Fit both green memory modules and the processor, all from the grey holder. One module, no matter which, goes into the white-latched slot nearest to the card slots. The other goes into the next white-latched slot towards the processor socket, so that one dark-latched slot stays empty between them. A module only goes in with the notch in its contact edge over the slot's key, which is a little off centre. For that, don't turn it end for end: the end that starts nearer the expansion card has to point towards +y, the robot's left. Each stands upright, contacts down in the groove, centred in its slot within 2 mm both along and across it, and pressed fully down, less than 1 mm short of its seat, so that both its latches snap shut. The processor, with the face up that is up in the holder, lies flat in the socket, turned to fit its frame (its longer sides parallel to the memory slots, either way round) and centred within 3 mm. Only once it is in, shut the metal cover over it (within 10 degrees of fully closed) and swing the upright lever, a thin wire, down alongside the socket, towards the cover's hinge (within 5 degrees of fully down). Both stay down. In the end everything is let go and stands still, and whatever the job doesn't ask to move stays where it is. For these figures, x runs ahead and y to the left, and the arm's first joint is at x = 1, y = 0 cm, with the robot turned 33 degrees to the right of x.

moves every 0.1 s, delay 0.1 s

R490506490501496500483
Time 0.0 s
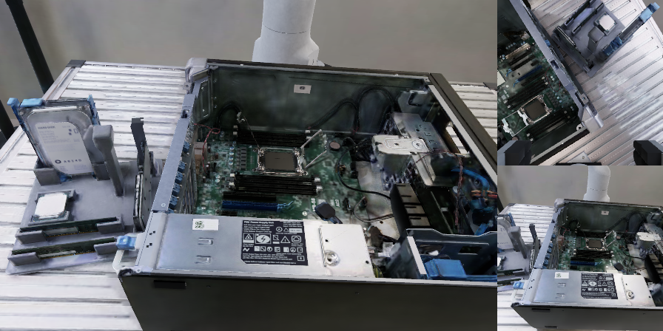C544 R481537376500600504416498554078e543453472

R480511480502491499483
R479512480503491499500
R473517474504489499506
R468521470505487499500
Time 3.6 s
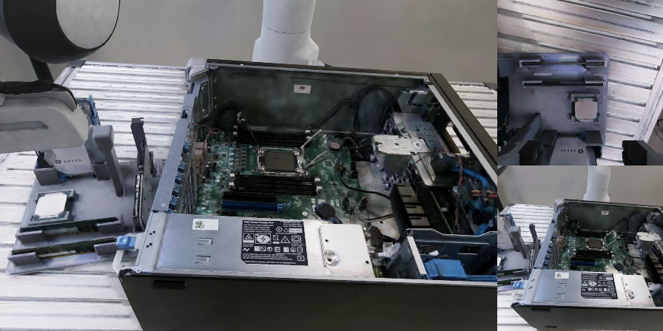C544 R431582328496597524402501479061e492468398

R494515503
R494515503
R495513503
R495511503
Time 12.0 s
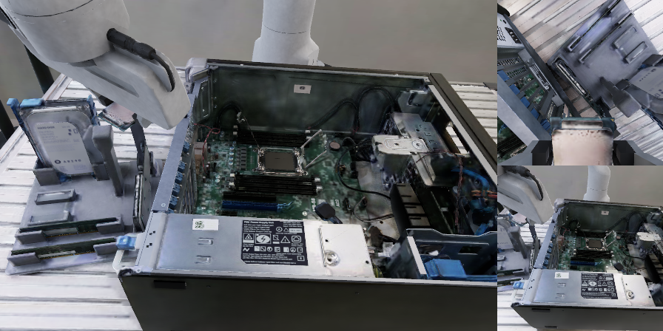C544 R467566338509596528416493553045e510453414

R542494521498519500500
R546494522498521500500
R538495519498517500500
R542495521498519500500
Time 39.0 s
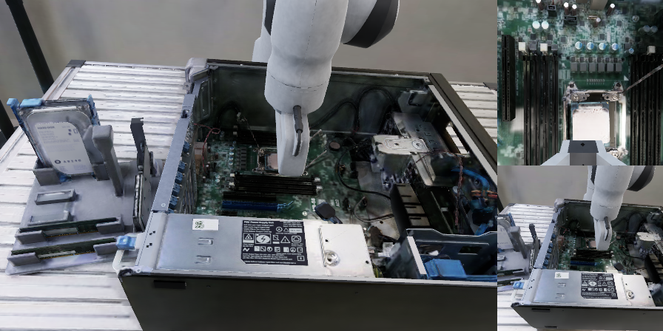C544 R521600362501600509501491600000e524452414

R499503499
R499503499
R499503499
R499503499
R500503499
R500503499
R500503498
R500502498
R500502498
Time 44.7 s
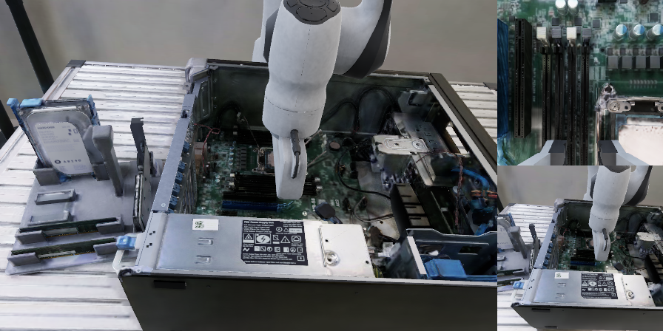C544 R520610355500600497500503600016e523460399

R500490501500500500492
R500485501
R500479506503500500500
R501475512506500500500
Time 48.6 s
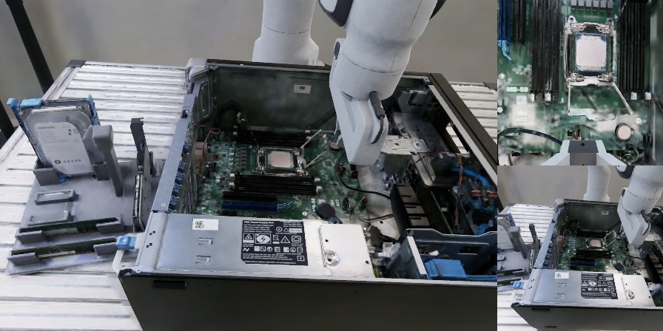C544 R545594363499600509499491600000e530449422

R506511498
R505512497
R504513497
R504514497
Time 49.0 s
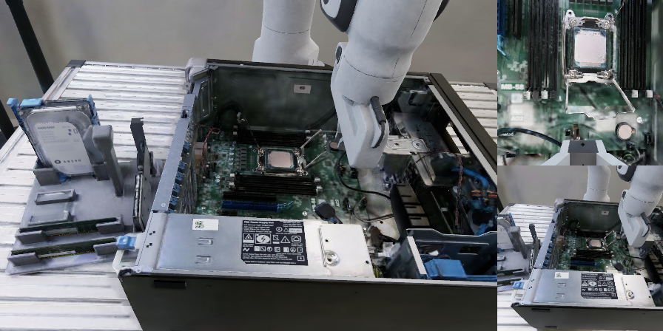C544 R545596363499600510499490600000e531450420

R504512497
R504509496
R505506496
R505504496
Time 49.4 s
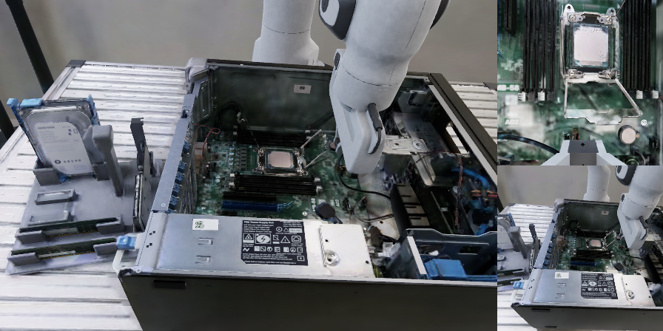C544 R545598363499599510499490599000e532451417

R504503496
R504502497
R503502498
R501502498
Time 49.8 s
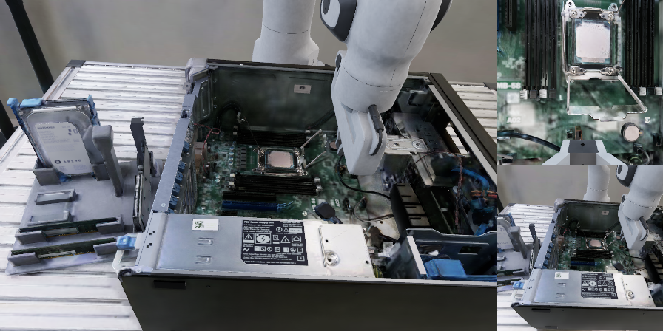C544 R546598362500600509501491600000e532451416

hold
hold
hold
hold
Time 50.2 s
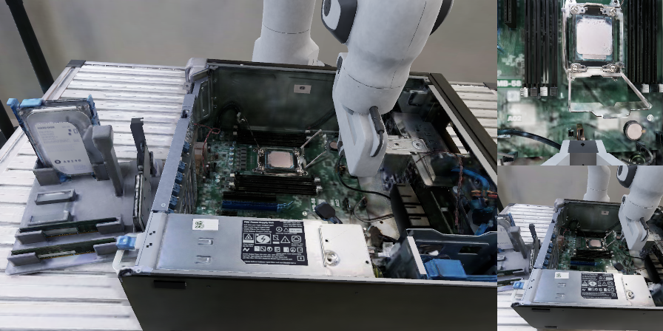C544 R547599362500600509501491600000e532451415

hold
R490499500
R482499500
R474496500
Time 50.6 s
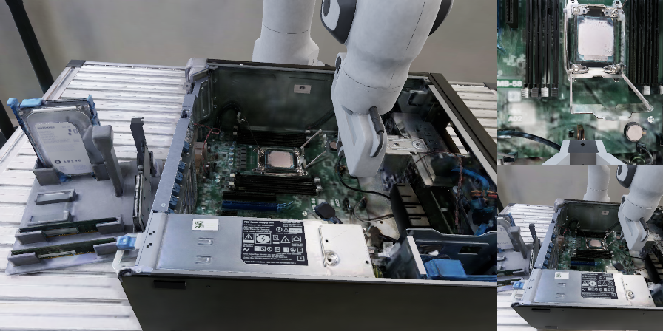C544 R546599362500600509500491600000e532451415

R469493501
R465490503
R464488505
R462489507
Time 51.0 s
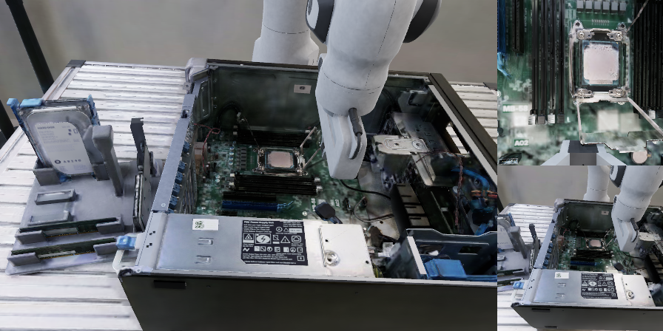C544 R538599360501600508501492600000e529451415

R461491508
R462498510
R464504510
R469512509
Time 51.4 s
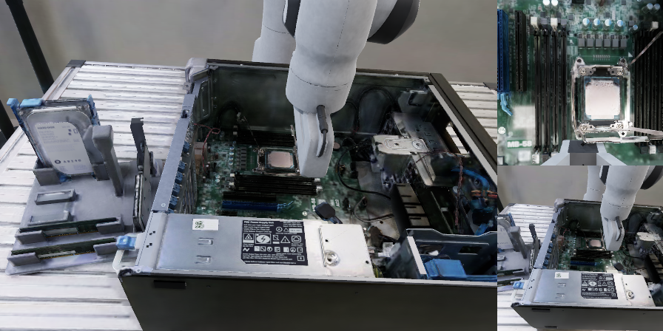C544 R527599360501600508501492600000e526451415

R472519507
R478523506
R482525505
R488522503
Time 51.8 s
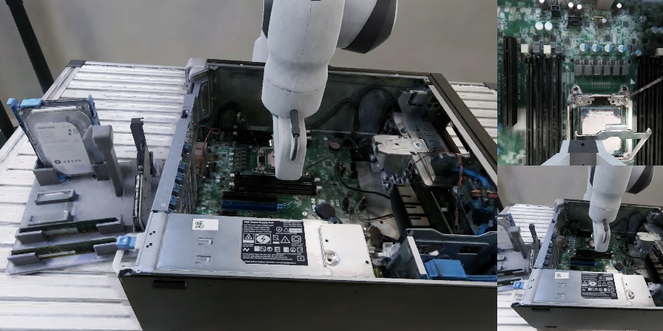C544 R519603361501600508500492600000e524453411

R492519501
R496515499
R499513499
R500512498
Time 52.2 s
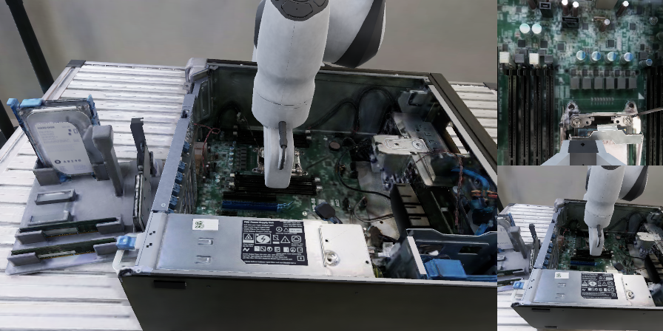C544 R516608362500600509500491600000e523456404

R500511499
R500508499
R500505499
R500504499
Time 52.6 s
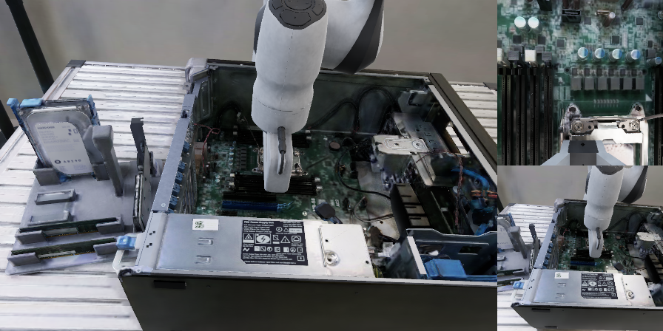C544 R516610362500600508500492600000e523458402

R500504499
R500500499
R500496499
R501489499
R501482499
R503476499
R505471501
R506475503
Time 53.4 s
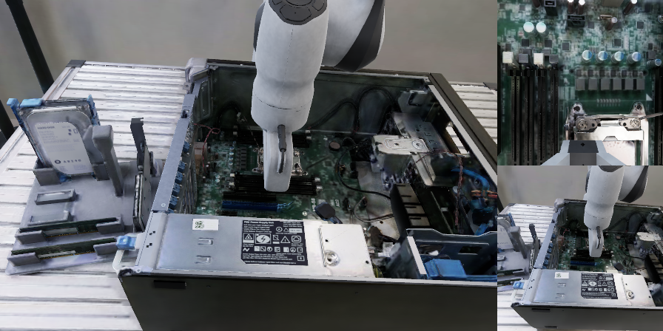C544 R516608361500600508500492600000e523457403

R505480505
R504486508
R503490509
R502492510
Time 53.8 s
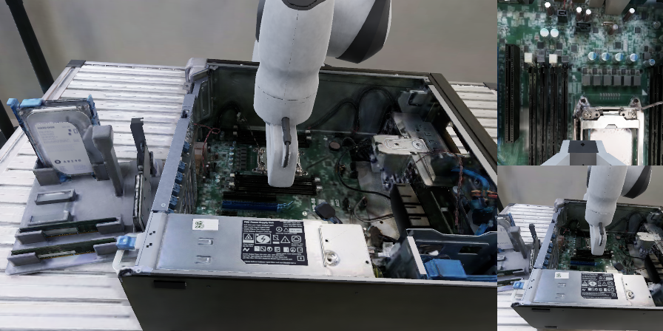C544 R517604360501600507500493600000e524454408

R502492509
R503492507
R503493505
R502496502
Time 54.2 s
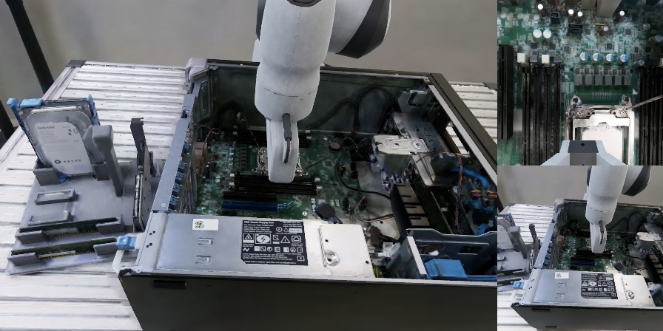C544 R517603361500600509500491600000e524453410

hold
hold
R499502499
R499502499
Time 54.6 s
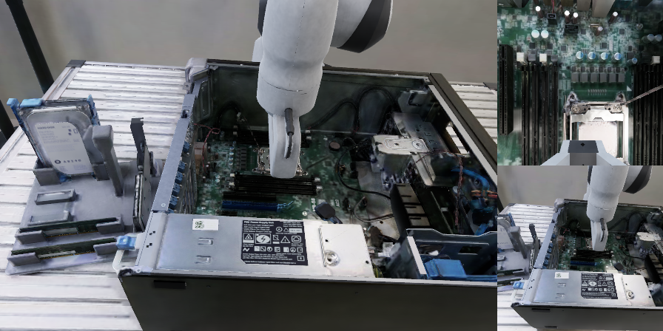C544 R518602362500600508500492600000e524452412

R499502499
R499502499
R500502499
R500502499
R500502499
R500502499
R500499499501492500540
R501496499501484499540
R501493498501478498540
R500489497501474497540
R500487497501473496531
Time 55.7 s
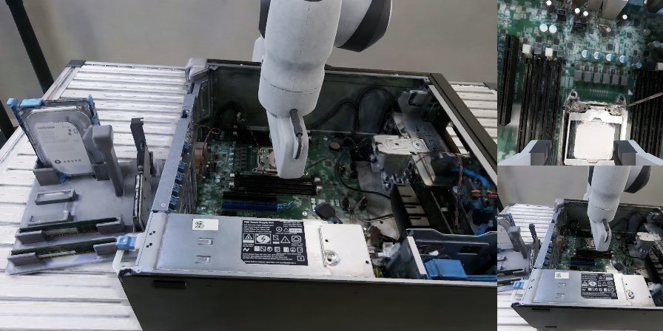C544 R518602363499599510487490599054e524452412

R499485498500472496517
R498485499500471496500
R497486501500471497500
R497488502501471497500
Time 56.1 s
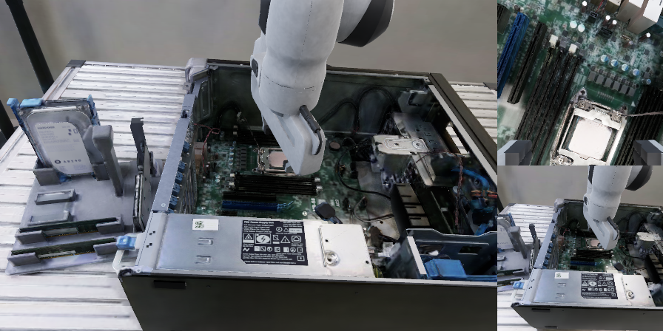C544 R518600362499599511461489591078e523451414

R497490503502472497500
R497491504502472497500
R496491504502471497500
R495492505502471497500
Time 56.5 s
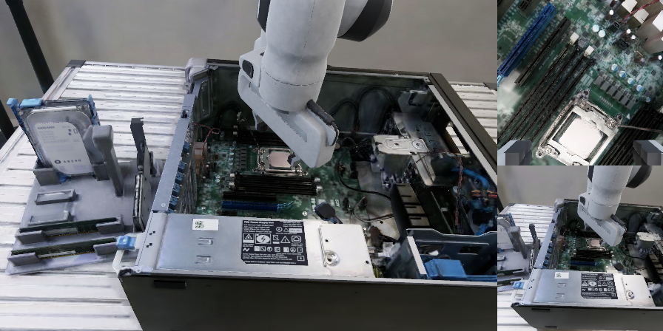C544 R517598363498599514438488577078e523451417

R494492505502471497500
R494493506502471497500
R494493506502472497500
R495493506502472497500
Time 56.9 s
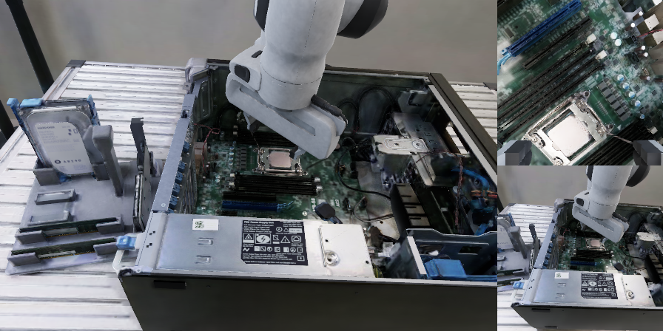C544 R516598365496599516419488557078e522450418

R495493507502471497500
R494493508502471497500
R492494510502471498500
R490494512502473498500
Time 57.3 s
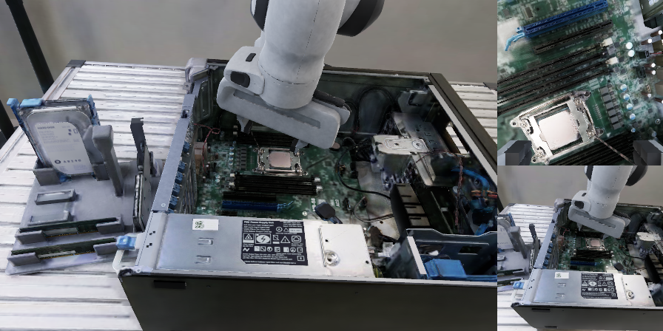C544 R514598366493598518406488532078e522450418

R490495513502476498500
R490495513501480498500
R492494510500486498500
R493495510500490498500
